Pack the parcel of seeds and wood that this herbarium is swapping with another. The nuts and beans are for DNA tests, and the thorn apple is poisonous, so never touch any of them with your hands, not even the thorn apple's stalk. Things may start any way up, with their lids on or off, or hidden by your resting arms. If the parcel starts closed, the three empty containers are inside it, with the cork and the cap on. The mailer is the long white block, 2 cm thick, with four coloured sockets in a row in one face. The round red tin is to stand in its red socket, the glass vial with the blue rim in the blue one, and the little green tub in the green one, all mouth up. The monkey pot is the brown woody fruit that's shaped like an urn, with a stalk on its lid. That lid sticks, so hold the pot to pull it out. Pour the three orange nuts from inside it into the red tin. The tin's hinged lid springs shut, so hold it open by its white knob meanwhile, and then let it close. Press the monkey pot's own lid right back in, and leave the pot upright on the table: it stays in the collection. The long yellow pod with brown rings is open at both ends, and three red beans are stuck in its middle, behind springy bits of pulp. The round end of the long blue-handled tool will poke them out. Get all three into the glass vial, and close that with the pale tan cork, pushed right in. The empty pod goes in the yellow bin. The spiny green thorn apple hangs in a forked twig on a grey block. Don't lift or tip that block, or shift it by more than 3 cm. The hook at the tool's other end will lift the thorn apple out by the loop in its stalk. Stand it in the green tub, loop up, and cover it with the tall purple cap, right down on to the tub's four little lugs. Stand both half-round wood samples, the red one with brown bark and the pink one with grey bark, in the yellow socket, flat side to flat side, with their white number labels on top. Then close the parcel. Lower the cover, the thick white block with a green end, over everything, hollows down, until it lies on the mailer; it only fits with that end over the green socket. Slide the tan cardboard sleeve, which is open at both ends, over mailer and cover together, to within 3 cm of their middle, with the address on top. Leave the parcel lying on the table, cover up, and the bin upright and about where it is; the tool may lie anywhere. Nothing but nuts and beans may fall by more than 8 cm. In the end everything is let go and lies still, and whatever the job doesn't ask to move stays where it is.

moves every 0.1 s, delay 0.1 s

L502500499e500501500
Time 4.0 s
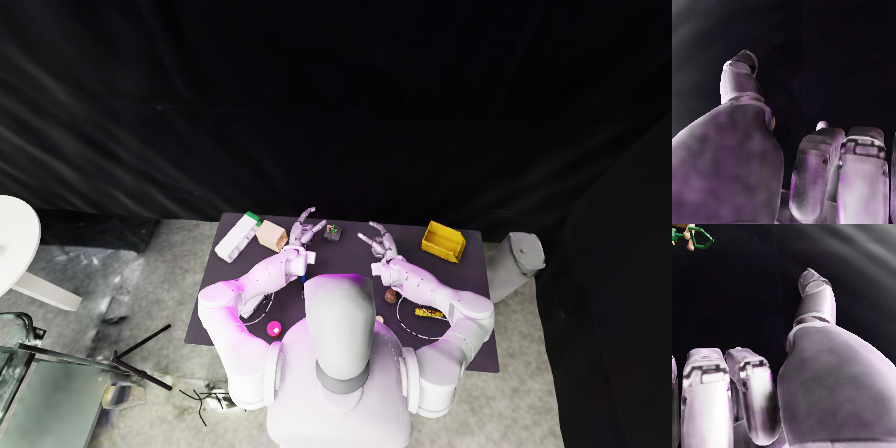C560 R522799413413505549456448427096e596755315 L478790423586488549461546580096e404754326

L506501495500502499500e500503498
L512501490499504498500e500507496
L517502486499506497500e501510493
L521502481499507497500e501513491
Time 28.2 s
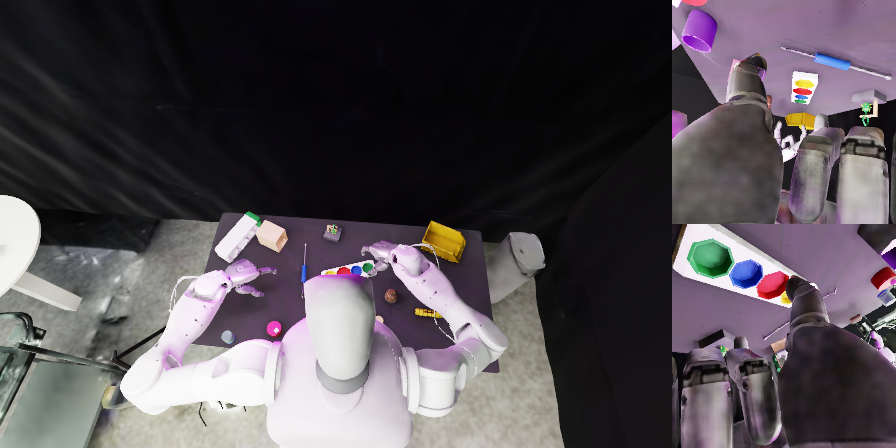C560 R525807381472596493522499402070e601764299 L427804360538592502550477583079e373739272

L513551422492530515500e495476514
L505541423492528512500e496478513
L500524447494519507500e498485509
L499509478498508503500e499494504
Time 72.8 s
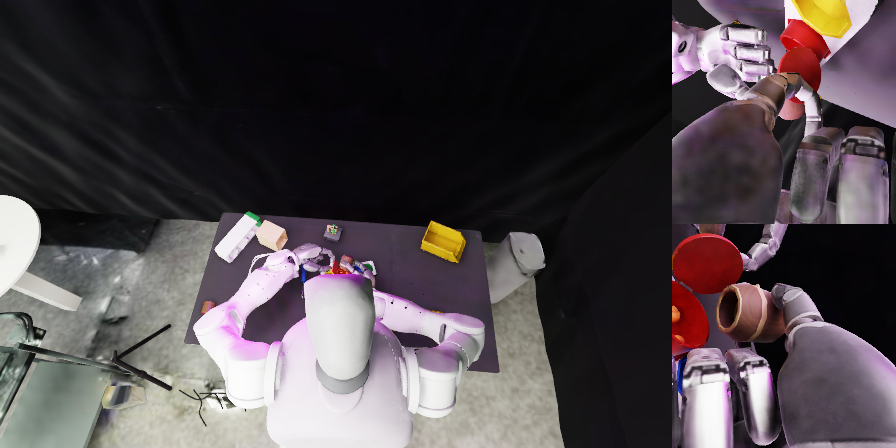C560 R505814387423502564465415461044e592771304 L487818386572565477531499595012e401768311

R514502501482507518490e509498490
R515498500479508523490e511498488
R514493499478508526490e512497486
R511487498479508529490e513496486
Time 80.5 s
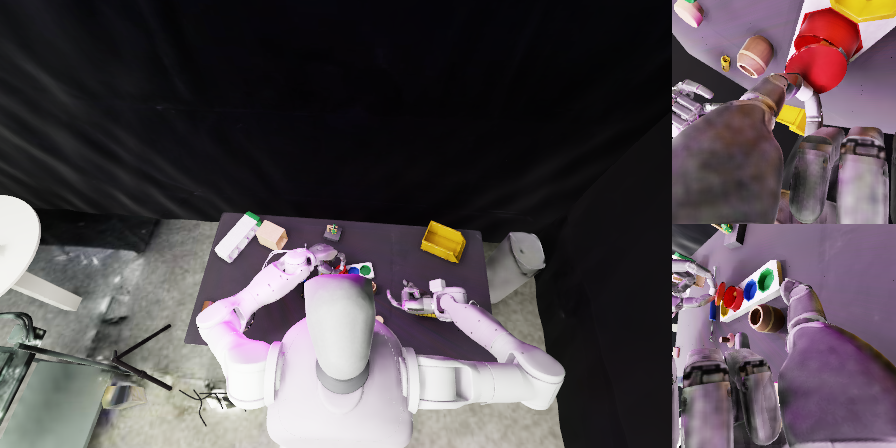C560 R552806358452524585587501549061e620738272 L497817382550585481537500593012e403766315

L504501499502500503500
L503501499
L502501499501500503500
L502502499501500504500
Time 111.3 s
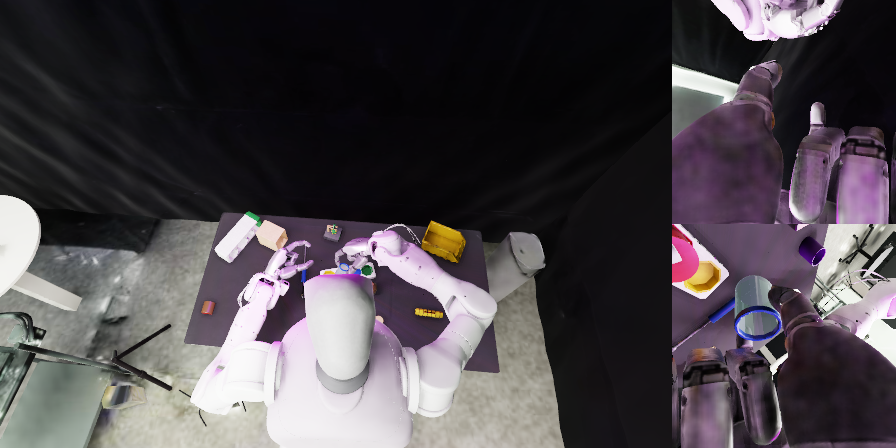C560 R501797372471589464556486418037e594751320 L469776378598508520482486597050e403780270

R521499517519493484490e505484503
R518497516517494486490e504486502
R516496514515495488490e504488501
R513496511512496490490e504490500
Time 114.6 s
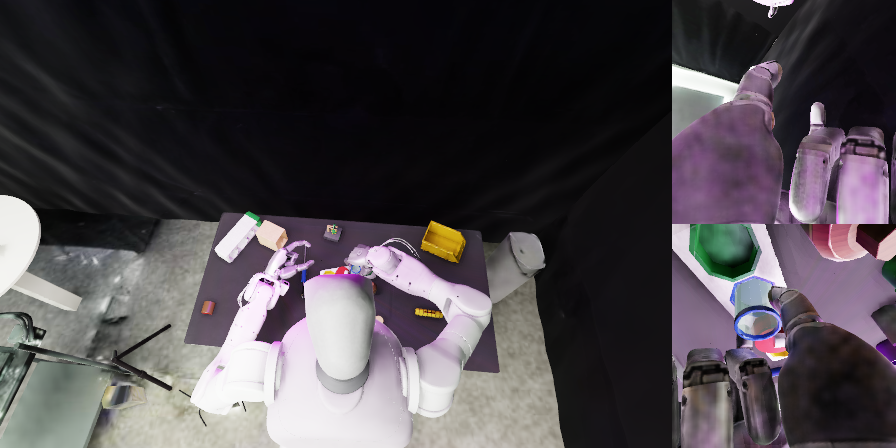C560 R513825382502600501563500423036e593754319 L469776378598508520482486597050e403780270

R500503499
hold
hold
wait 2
R500500500500500500527
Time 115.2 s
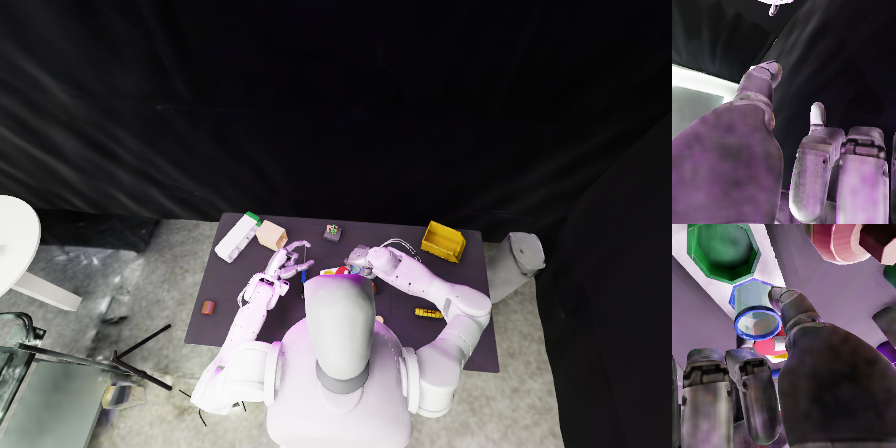C560 R513826382502600501564500423036e592754319 L469776378598508520482486597050e403780270

R500500500500500500527
R500500500500500500517
hold
R500487500
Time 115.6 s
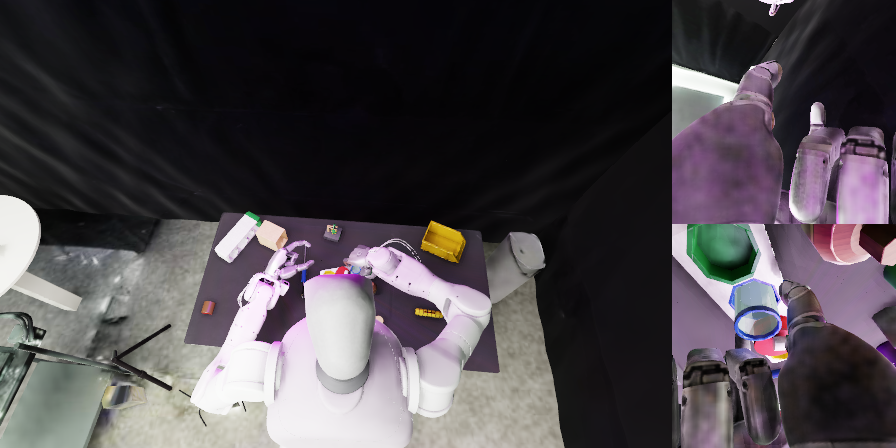C560 R513826382502600501564500423057e593753319 L469776378598508520482486597050e403780270

R500475500
R500469502
R500470501
R500483501
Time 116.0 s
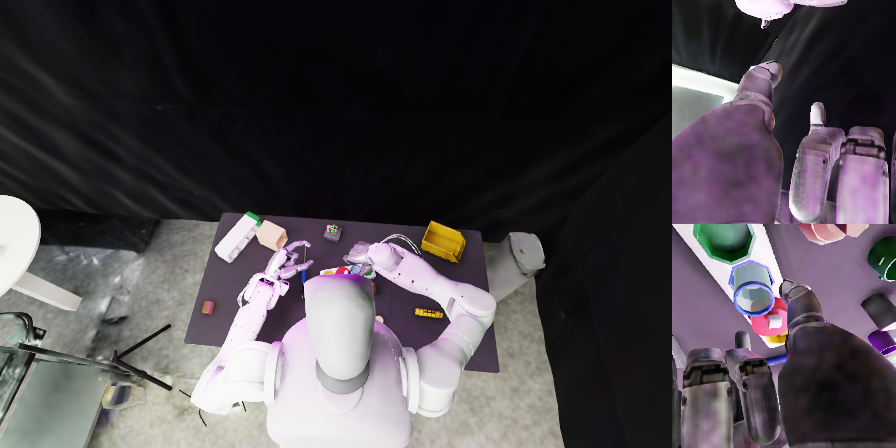C560 R513815381502600501564499423057e595751319 L469776378598508520482486597050e403780270

R501496500
R500500500
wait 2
R499502491499500501500e504502495
R497506467496499505500e512508483
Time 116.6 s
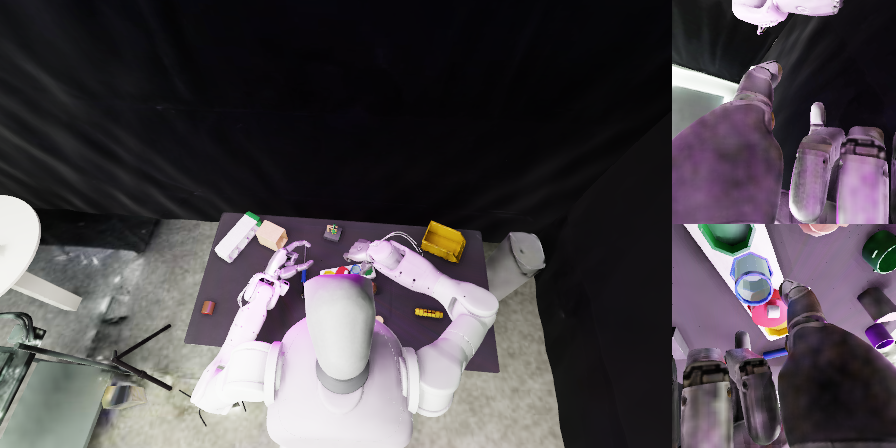C560 R513814381502600501564500423057e596750318 L469776378598508520482486597050e403780270

R495509441492498509500e521513469
R495506426490498511500e525512459
R496499424491498511500e524508457
R497495435492498508500e520502463
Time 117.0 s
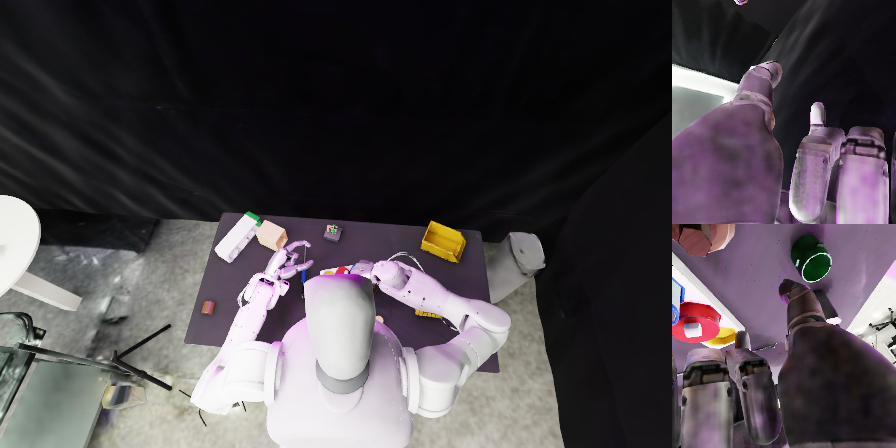C560 R511815351487598488567500425057e605754305 L469776378598508520482486597050e403780270

R498495460495499505500e511500478
R499497485e505499491
hold
hold
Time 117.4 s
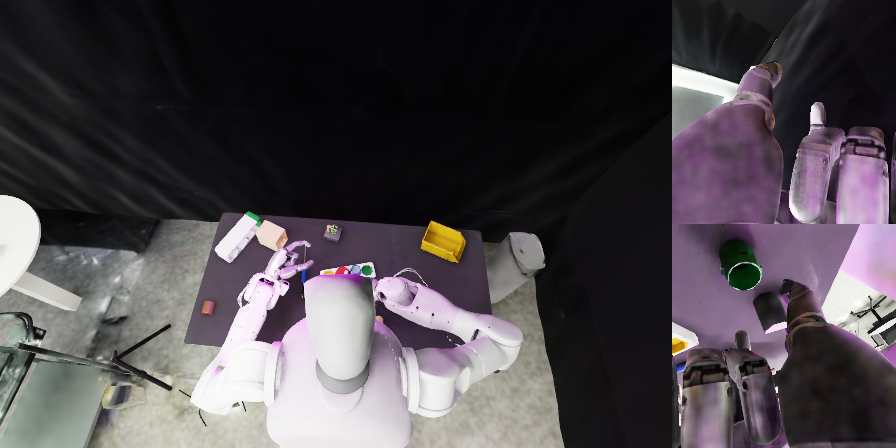C560 R510814341483597483567499426057e609755297 L469776378598508520482486597050e403780270

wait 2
R500516501e497505501
R500545500e491514502
R500551496e490516501
R499526495e494509500
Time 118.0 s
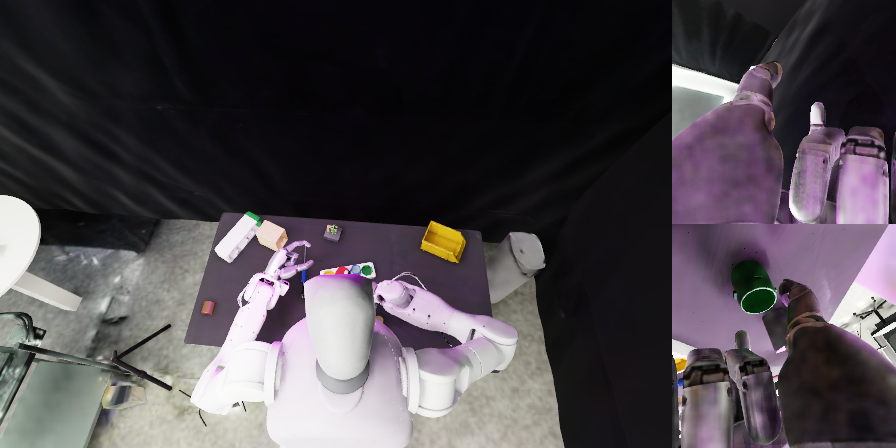C560 R511825341482597484567500426057e607757297 L469776378598508520482486597050e403780270

R499505498
hold
hold
hold
R500500500500500500461
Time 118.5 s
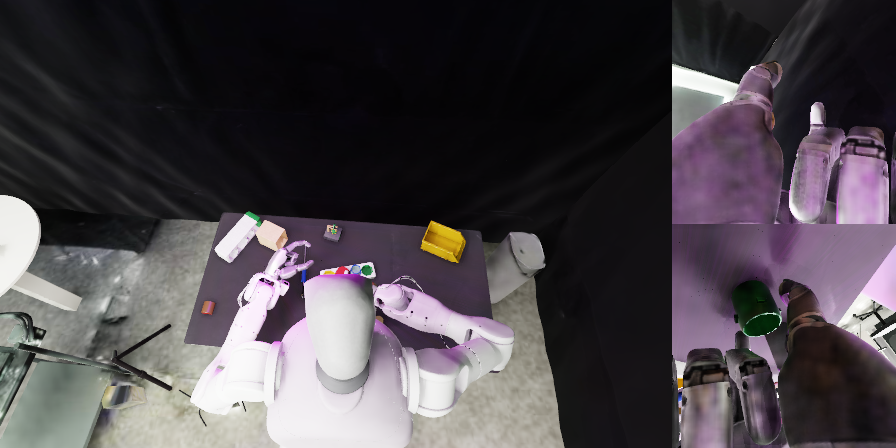C560 R511829340483597483567499426057e606759297 L469776378598508520482486597050e403780270

R500500500500500500461
R500500500500500500485
R500500500500500500490
R500500500500500500490
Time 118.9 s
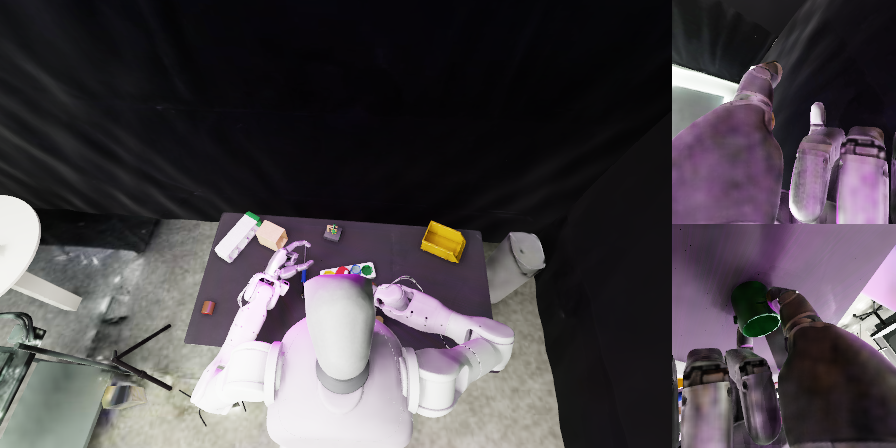C560 R511829340483597483567499426034e606759297 L469776378598508520482486597050e403780270

R500500500500500500490
R500482500
R500464500
R501458502
R501458501
R501476501
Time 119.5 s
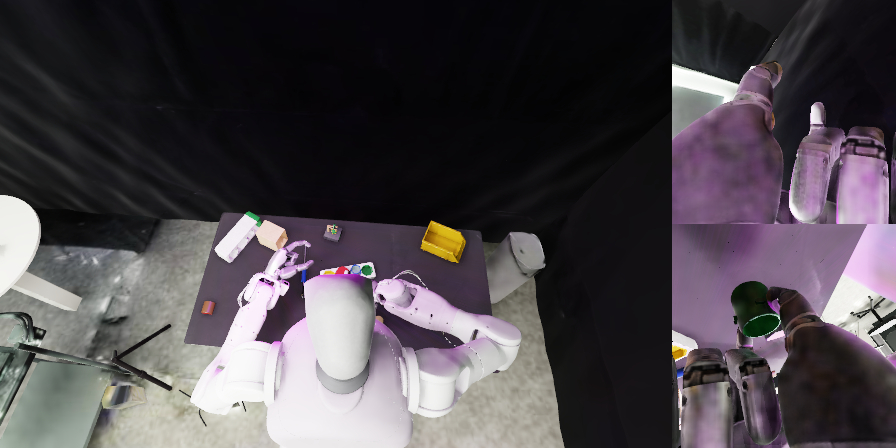C560 R510815340482597483567499426034e609755297 L469776378598508520482486597050e403780270

R501495501
hold
hold
R502501505e499500503
R506502518e497498509
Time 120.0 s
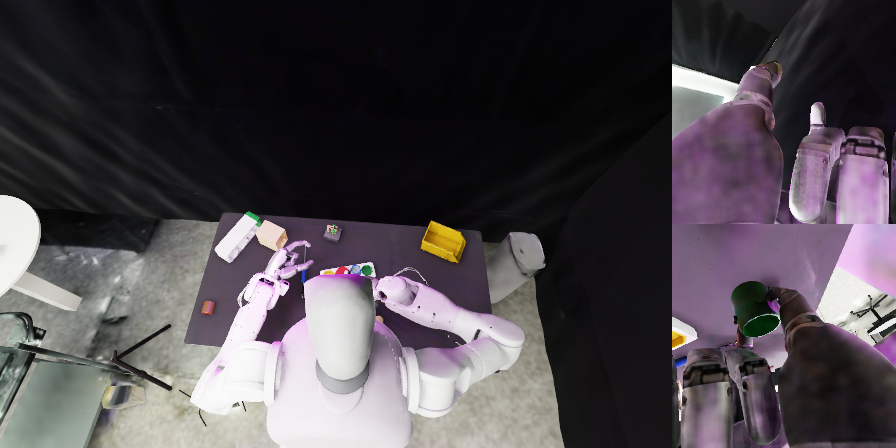C560 R511811341483597483567499426034e609753298 L469776378598508520482486597050e403780270

R511502534499500499490e494497516
R515500548499501499490e491495522
R518495557499502499490e490491525
R520488560500502500490e489488526
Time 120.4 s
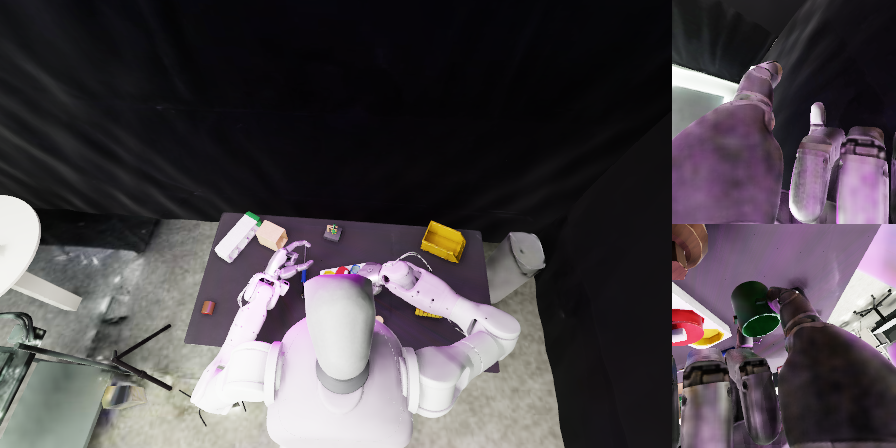C560 R516812357484597482566497425034e607751304 L469776378598508520482486597050e403780270

R521482558501502501490e489486525
R519480551e490486521
R515481539501502501490e492488517
R508487523e495492509
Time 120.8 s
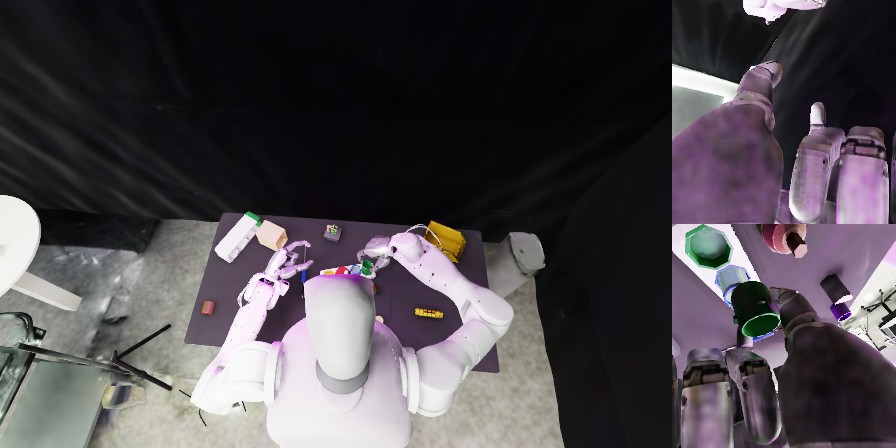C560 R524805380482597484564499423034e602746314 L469776378598508520482486597050e403780270

R503495508e498497504
hold
hold
hold
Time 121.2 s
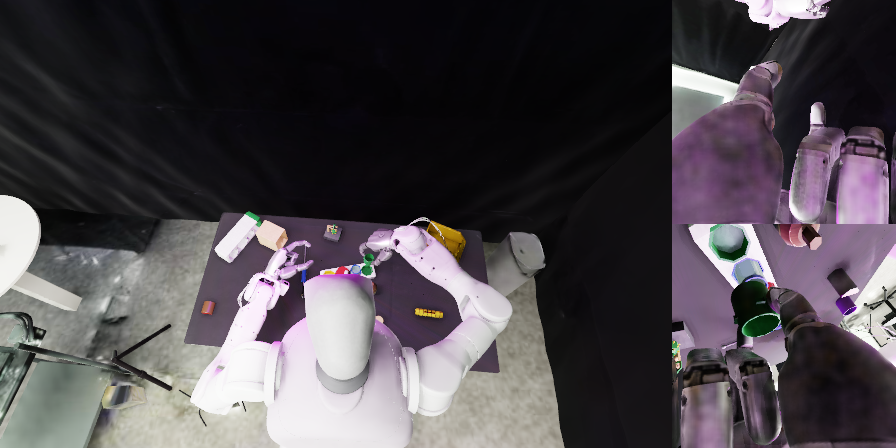C560 R526803384482597484563499423034e600747316 L469776378598508520482486597050e403780270

hold
R500520502e495509501
R500559502e485526502
R499567497e483529501
R498535495e491515500
R499507500
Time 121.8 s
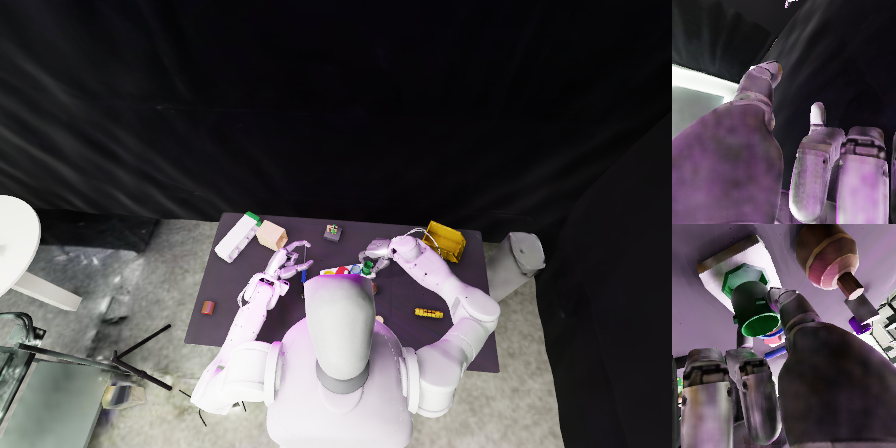C560 R526822384482597484563499423034e597753316 L469776378598508520482486597050e403780270

hold
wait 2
R500501500
R500503500
R500504500
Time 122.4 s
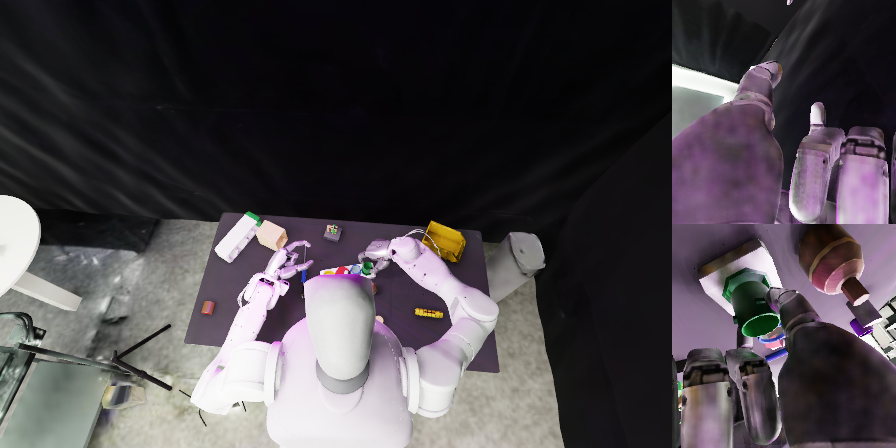C560 R526823384482597484563499423034e596754316 L469776378598508520482486597050e403780270

R500504499
R500504499
R500505500
R500505500501500499490
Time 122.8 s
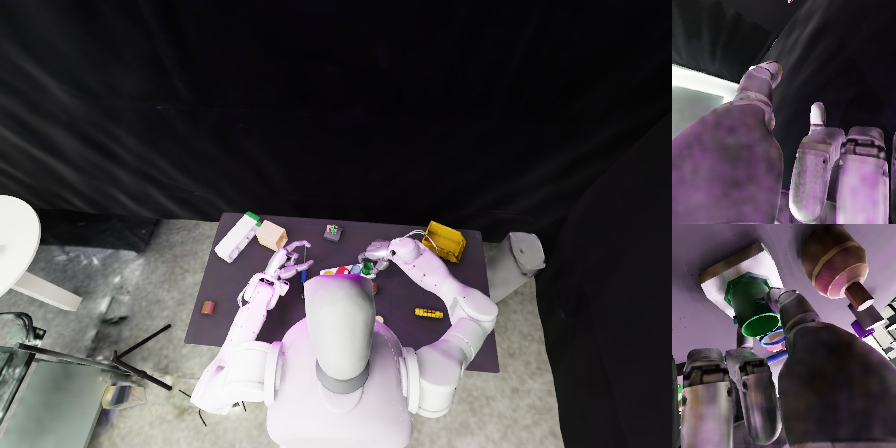C560 R526824384482597484563499423034e596754316 L469776378598508520482486597050e403780270

R500503499e501494503
R500503499e501494503
R501503501
R500504500
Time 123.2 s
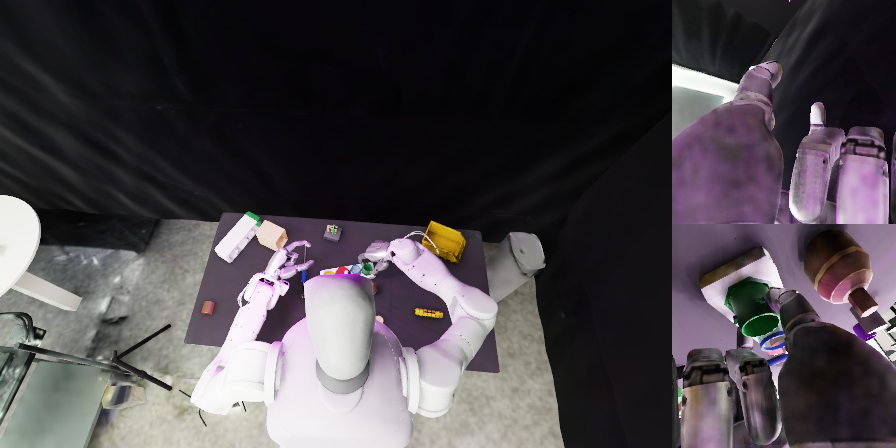C560 R526826384483597485563500423034e596753317 L469776378598508520482486597050e403780270

R500504499
R500505500
R500505500
R500504499
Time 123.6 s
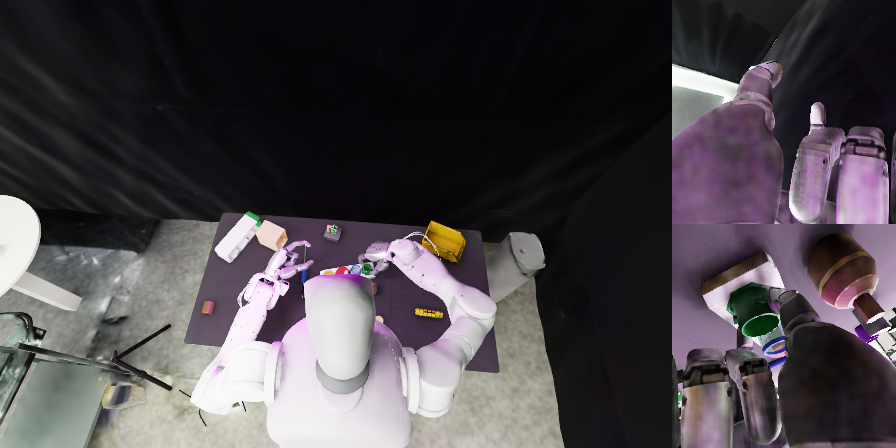C560 R526827384482597485563500423034e595753317 L469776378598508520482486597050e403780270

R500503499
Re500496503
Re500495503
hold
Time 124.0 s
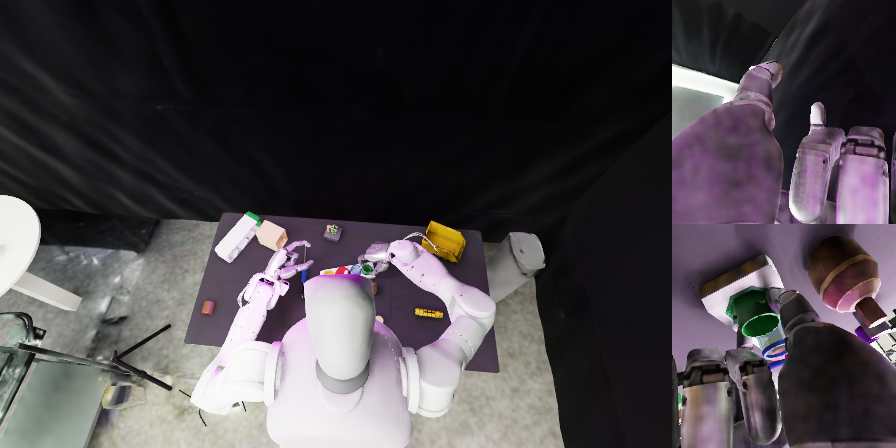C560 R526828384482597485564500423034e595753318 L469776378598508520482486597050e403780270

hold
hold
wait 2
R500500500500500500515
R500500500500500500515
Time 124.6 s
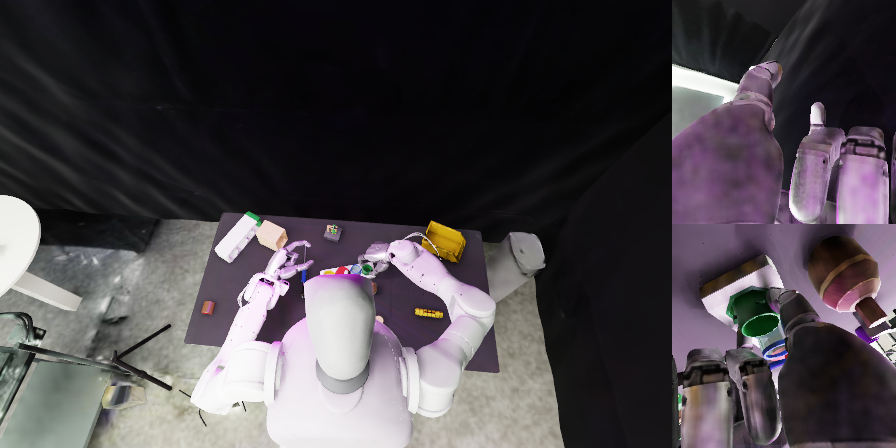C560 R526828384482597485563500423034e595752318 L469776378598508520482486597050e403780270

R500500500500500500509
hold
R500476500499503501500
R500453500499506502500
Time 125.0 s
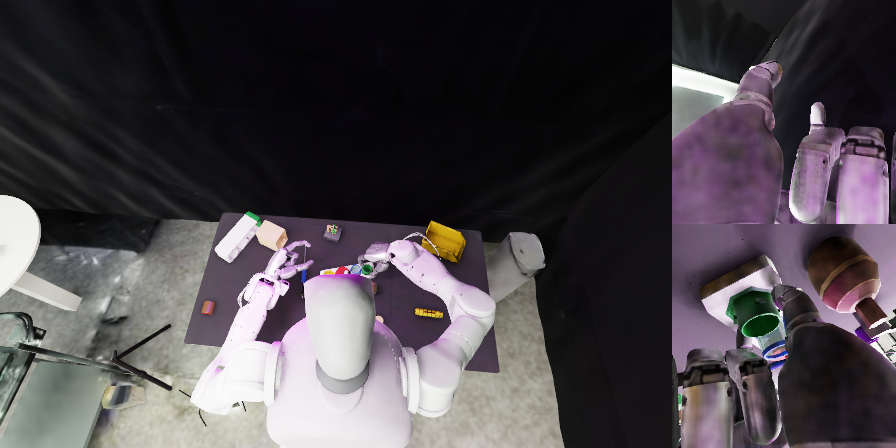C560 R525825383482597484562499422042e596751317 L469776378598508520482486597050e403780270

R502468502500504502500
R501493500
hold
hold
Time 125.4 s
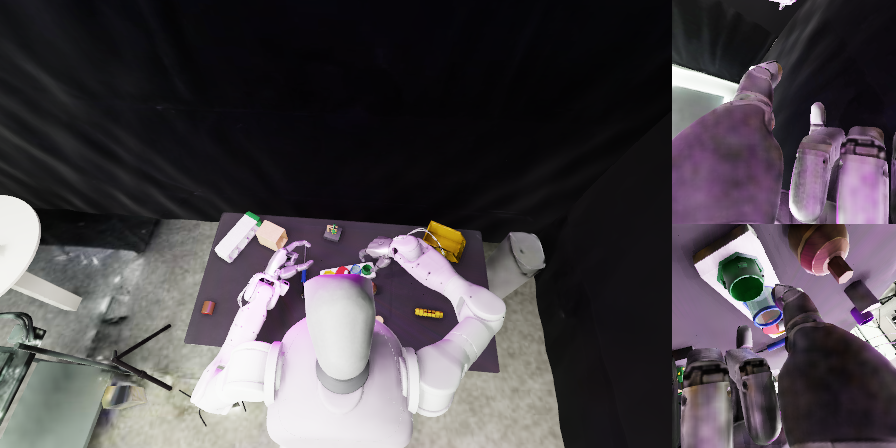C560 R526817384480597485559500419042e599748316 L469776378598508520482486597050e403780270

hold
L501504501499499501500e501500499
L503517502496497506500e502501498
L504534503492495512500e502501495
L503548502489493516500e503501494
L500557501487490520500e504502492
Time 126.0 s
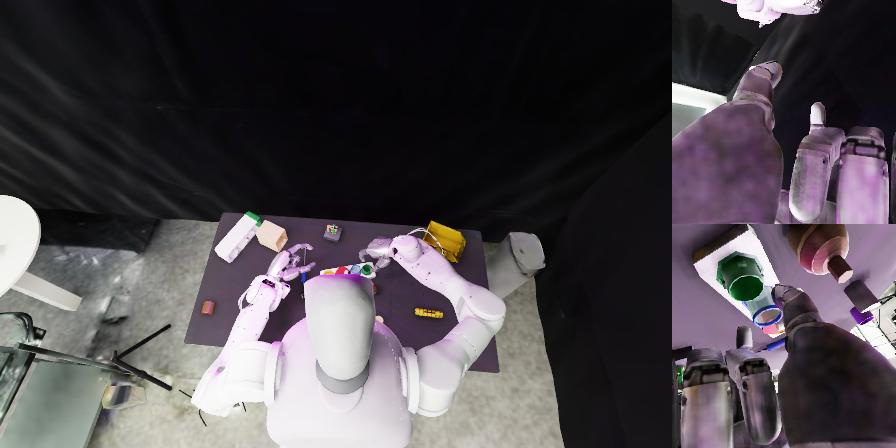C560 R526817384480597485559500419042e599748316 L470787379595522524478491597050e403781269

L494561499486488523500e504502490
L488559496487486523500e505501490
L483554493489485522500e505501490
L479547491490485522500e505501490
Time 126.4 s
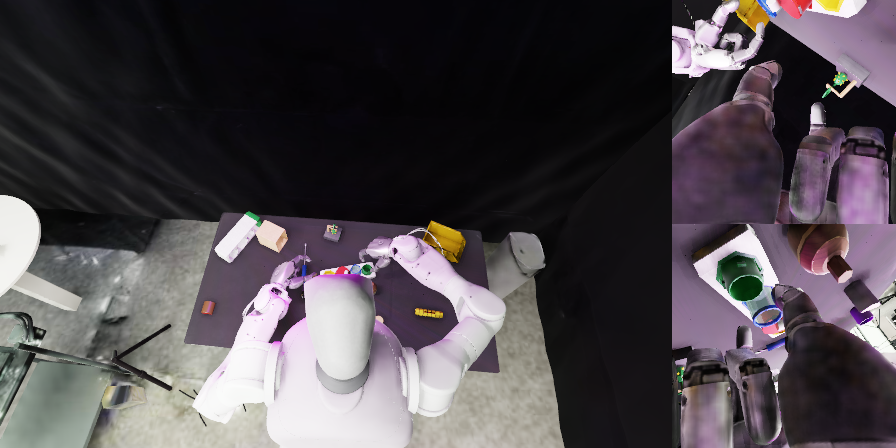C560 R526817384480597485559500419042e599748316 L466812378576557533461500592050e405781265

L477538491492486520500e504501492
L479528492495488516500e503501493
L484518493497491511500e503500495
L491509496498495507500e502500497
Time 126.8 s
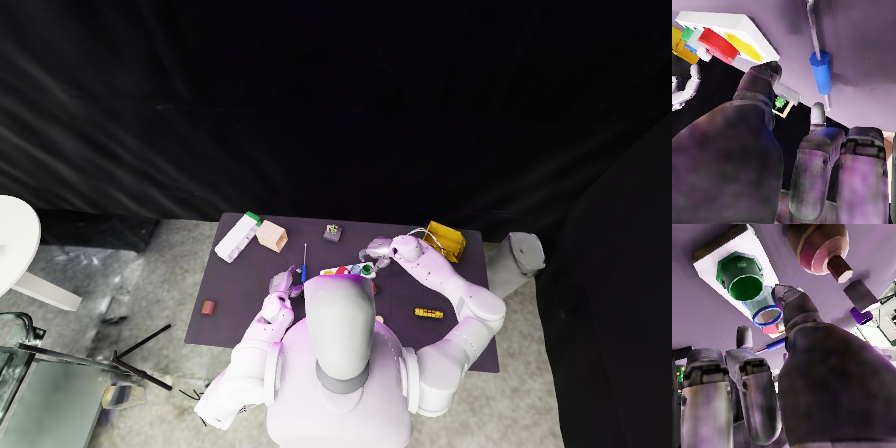C560 R526817384480597485559500419042e599748316 L457827375550578538444496583050e407782262

L496503498499498503500e501500499
hold
hold
hold
